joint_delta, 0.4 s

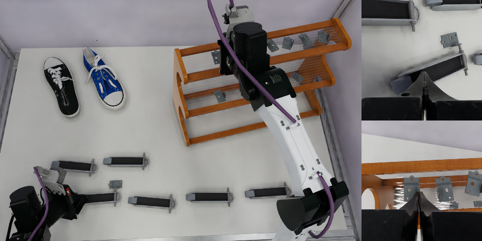R joints 18 108 118 -40 9 4, 507 -162 318, 86 13 -50, 15 -99 0, 2. L joints 13 43 9 -13 37 1, 203 249 34, 68 -46 -57, -23 -87 43, 0. Camera 7 2 1003, 41 -5 -91, -4 -100 4

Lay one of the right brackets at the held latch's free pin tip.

R499521557459498500498 L502503496486491505500
